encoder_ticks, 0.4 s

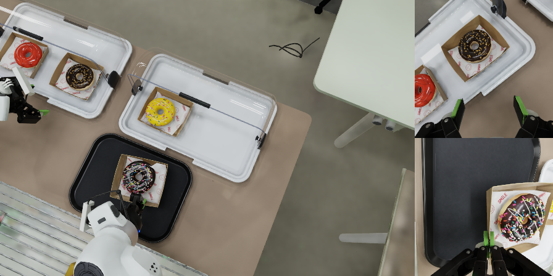R joints 44 -42 -12 -175 -47 155 -26, 307 -210 76, 46 9 -88, 87 16 47, 5. L joints -20 -15 -1 -156 0 172 17, 471 215 88, 44 -19 -88, -57 -81 -11, 88. Camera 348 -407 1064, 21 9 -97, 39 -92 0
2548,1575,1907,54,1509,3806,1756,5,1816,1872,2037,270,2044,4008,2241,88

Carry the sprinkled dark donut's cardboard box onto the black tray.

2534,1671,2005,58,1450,3876,1915,4,1816,1872,2037,270,2044,4008,2241,88
